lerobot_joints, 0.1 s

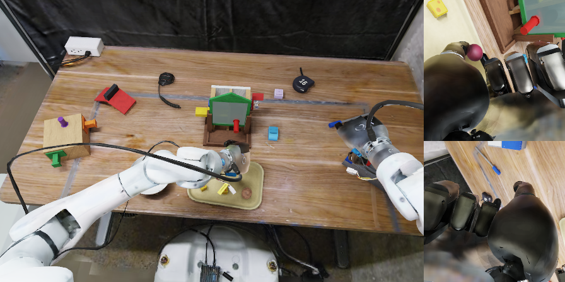R joints -95 -59 33 -149 -59 -3 47, 437 -325 239, 29 -22 -93, -95 -15 -26, 36, tips 3 -135 244, 3 -180 244, 13 -139 144, 30 -147 140, 45 -146 122. L joints 30 38 54 -122 83 -31 -47, 457 -12 70, 49 28 -83, 48 -88 -1, 21, tips -38 143 237, -39 174 237, -17 145 149, 0 151 138, 18 158 128. Camera 38 19 900, 52 2 -86, 4 -100 0
{"right_j1.pos": -95.0, "right_j2.pos": -59.0, "right_j3.pos": 32.8, "right_j4.pos": -148.6, "right_j5.pos": -58.6, "right_j6.pos": -2.8, "right_j7.pos": 46.9, "right_grip.pos": 38, "right_thumb_x.pos": 2.6, "right_thumb_y.pos": -134.6, "right_thumb_z.pos": 244.2, "right_index_x.pos": 3.0, "right_index_y.pos": -179.5, "right_index_z.pos": 244.4, "right_middle_x.pos": 12.8, "right_middle_y.pos": -139.4, "right_middle_z.pos": 143.8, "right_ring_x.pos": 29.6, "right_ring_y.pos": -146.9, "right_ring_z.pos": 139.5, "right_little_x.pos": 45.3, "right_little_y.pos": -145.9, "right_little_z.pos": 122.3, "left_j1.pos": 29.9, "left_j2.pos": 38.3, "left_j3.pos": 53.6, "left_j4.pos": -122.4, "left_j5.pos": 83.2, "left_j6.pos": -31.5, "left_j7.pos": -47.3, "left_grip.pos": 22, "left_thumb_x.pos": -37.7, "left_thumb_y.pos": 143.5, "left_thumb_z.pos": 236.6, "left_index_x.pos": -38.9, "left_index_y.pos": 173.9, "left_index_z.pos": 236.9, "left_middle_x.pos": -16.8, "left_middle_y.pos": 145.1, "left_middle_z.pos": 148.8, "left_ring_x.pos": -0.3, "left_ring_y.pos": 151.4, "left_ring_z.pos": 137.6, "left_little_x.pos": 18.2, "left_little_y.pos": 157.9, "left_little_z.pos": 127.7}

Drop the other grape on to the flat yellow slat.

{"right_j1.pos": -95.0, "right_j2.pos": -59.0, "right_j3.pos": 32.8, "right_j4.pos": -148.6, "right_j5.pos": -58.6, "right_j6.pos": -2.8, "right_j7.pos": 46.9, "right_grip.pos": 40, "right_thumb_x.pos": 2.9, "right_thumb_y.pos": -135.3, "right_thumb_z.pos": 243.9, "right_index_x.pos": 3.1, "right_index_y.pos": -179.3, "right_index_z.pos": 244.3, "right_middle_x.pos": 12.8, "right_middle_y.pos": -139.4, "right_middle_z.pos": 143.8, "right_ring_x.pos": 29.6, "right_ring_y.pos": -146.9, "right_ring_z.pos": 139.5, "right_little_x.pos": 45.3, "right_little_y.pos": -146.0, "right_little_z.pos": 122.2, "left_j1.pos": 24.0, "left_j2.pos": 37.4, "left_j3.pos": 50.1, "left_j4.pos": -122.8, "left_j5.pos": 75.2, "left_j6.pos": -34.9, "left_j7.pos": -52.3, "left_grip.pos": 21, "left_thumb_x.pos": -38.0, "left_thumb_y.pos": 142.9, "left_thumb_z.pos": 236.8, "left_index_x.pos": -39.1, "left_index_y.pos": 174.6, "left_index_z.pos": 237.1, "left_middle_x.pos": -16.8, "left_middle_y.pos": 145.1, "left_middle_z.pos": 148.8, "left_ring_x.pos": -0.3, "left_ring_y.pos": 151.4, "left_ring_z.pos": 137.6, "left_little_x.pos": 18.1, "left_little_y.pos": 158.0, "left_little_z.pos": 127.6}
